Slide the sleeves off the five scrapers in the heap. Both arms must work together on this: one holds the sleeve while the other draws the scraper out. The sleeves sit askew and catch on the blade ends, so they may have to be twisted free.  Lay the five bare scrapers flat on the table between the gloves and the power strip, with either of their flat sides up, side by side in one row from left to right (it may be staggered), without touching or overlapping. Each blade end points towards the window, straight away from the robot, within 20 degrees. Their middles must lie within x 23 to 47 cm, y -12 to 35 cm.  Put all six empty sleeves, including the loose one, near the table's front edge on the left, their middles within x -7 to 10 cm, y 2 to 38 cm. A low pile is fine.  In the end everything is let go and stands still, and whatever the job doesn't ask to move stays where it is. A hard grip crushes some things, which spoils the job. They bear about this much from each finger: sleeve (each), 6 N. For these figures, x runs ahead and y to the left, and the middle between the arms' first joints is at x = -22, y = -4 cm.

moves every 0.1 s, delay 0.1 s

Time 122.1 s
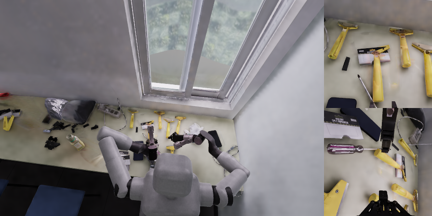C558 R515816378419552525479433571000e620768301 L483819375491575566599500514036e425724340

R502499507 L497500499
R500499504 L498500499
hold
hold
hold
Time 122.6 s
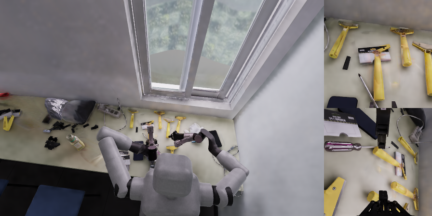C558 R516815380419553524479435573000e619768302 L483819374491575566599500514036e425724340

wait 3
L498505506
L497509512
L495514519
L494517522
L495511514
L496509511
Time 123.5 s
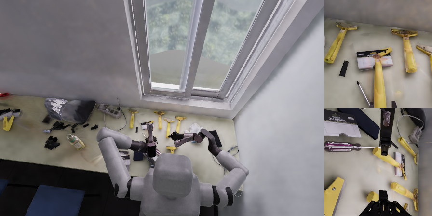C558 R516815380419553524479435573000e619768302 L481824382491574566599500514036e424727340

L497511513e497513498
L497510511e497514498
L499510507
L500509505
L501508504501500500500
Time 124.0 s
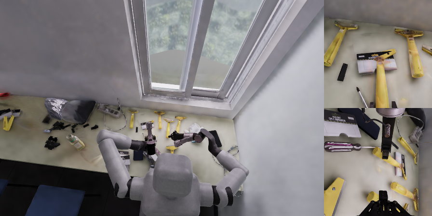C558 R516815380419553524479435573000e619768302 L479829386490575566599500515036e423731339

L501505503
L501506502
L501507502
L501508502e499510499
L501507502e499510498
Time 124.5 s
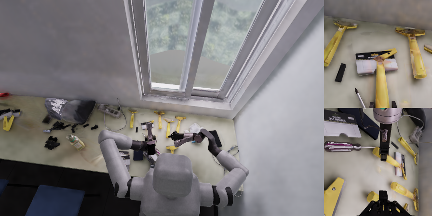C558 R516815380419553524479435573000e619768302 L479831387490574566599500515036e424733340

L500505501
L500502501499500500464
L501500501500500500464
L501500501500500500473
L501500501500500500473
